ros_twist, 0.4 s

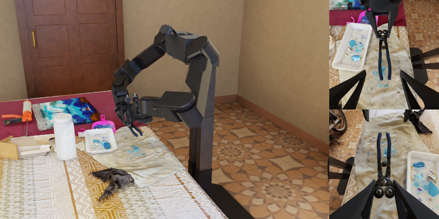R 397 -63 100, -4 68 -73, 100 5 -1, 40. L 394 74 148, 0 -63 -77, -100 0 0, 77. Base. Camera 852 1621 805, -34 -87 -34, -93 36 0

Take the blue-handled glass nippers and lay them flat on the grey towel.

right_twist: {linear: {x: 0.004, y: 0.031, z: 0.001}, angular: {x: 0.01, y: 0.00, z: -0.15}}
right_gripper: {position: 0.000}
left_twist: {linear: {x: 0.000, y: 0.000, z: 0.000}, angular: {x: 0.00, y: 0.00, z: 0.00}}
left_gripper: {position: 0.078}
cmd_vel: {linear: {x: 0.000, y: 0.000}, angular: {z: 0.000}}
